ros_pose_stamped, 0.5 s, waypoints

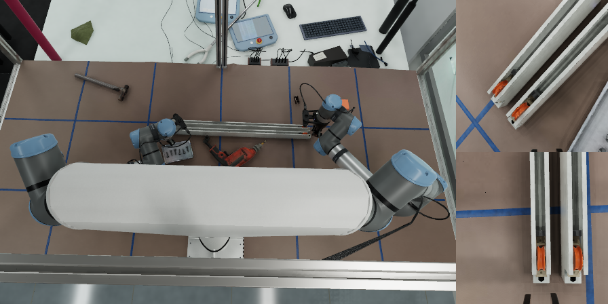R 532 -503 78, 0 0 -100, 100 -2 0, 22. L 485 280 89, 28 22 -94, -69 -63 -35, 22. Camera -187 -30 1598, 36 -1 -93, 1 -100 2
right_pose: {position: {x: 0.5319, y: -0.5030, z: 0.0778}, orientation: {x: 0.714, y: 0.700, z: 0.000, w: 0.002}}
right_gripper: {position: 0.0219}
left_pose: {position: {x: 0.4847, y: 0.2800, z: 0.0890}, orientation: {x: -0.900, y: 0.397, z: -0.087, w: 0.158}}
left_gripper: {position: 0.0223}

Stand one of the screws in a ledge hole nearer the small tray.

right_pose: {position: {x: 0.5320, y: -0.5029, z: 0.0779}, orientation: {x: 0.714, y: 0.701, z: -0.001, w: 0.002}}
right_gripper: {position: 0.0222}
left_pose: {position: {x: 0.4361, y: 0.2405, z: 0.0500}, orientation: {x: -0.943, y: 0.115, z: -0.269, w: 0.158}}
left_gripper: {position: 0.0222}
